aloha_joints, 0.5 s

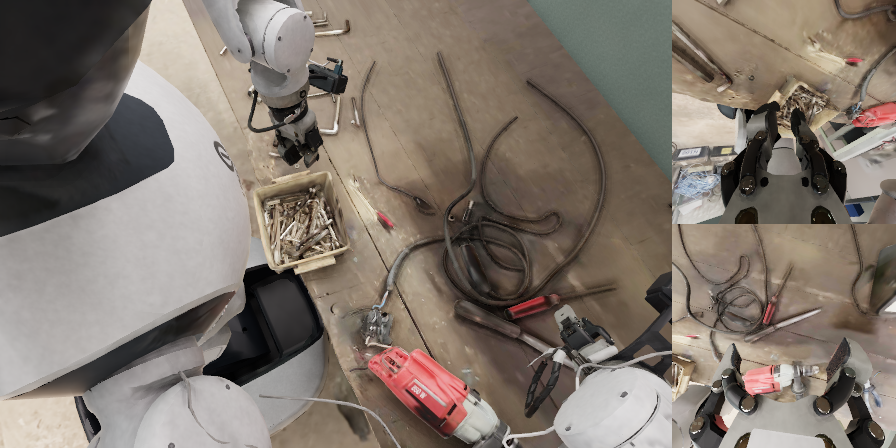R joints -46 -18 72 -114 -15 15 80, 460 -348 220, 55 14 -82, 26 -97 1, 120. L joints -52 -57 58 -136 -118 26 8, 252 114 97, 4 -25 -97, 47 -85 24, 14. Camera 145 -233 775, 14 30 -94, 91 -42 0
[-0.905, -1.001, 1.018, -2.370, -2.057, 0.453, 0.146, 0.12, -0.807, -0.318, 1.252, -1.990, -0.266, 0.254, 1.391, 1.00]

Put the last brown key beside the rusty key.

[-0.794, -1.136, 0.871, -2.325, -2.103, 0.402, 0.195, 0.11, -0.807, -0.318, 1.252, -1.990, -0.266, 0.254, 1.391, 1.00]
